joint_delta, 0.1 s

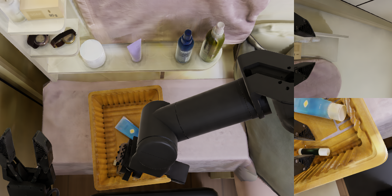R joints -79 -12 115 -107 71 -41 39, 218 81 18, 4 26 -96, -95 31 4, 30. L joints 32 33 -13 -99 -18 -77 46, 255 244 345, 68 -8 72, -12 -99 0, 55. Camera 165 -4 950, 25 1 -97, -2 -100 -2

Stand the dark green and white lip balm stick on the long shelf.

R522497479508505482511486 L500500500500500500500499
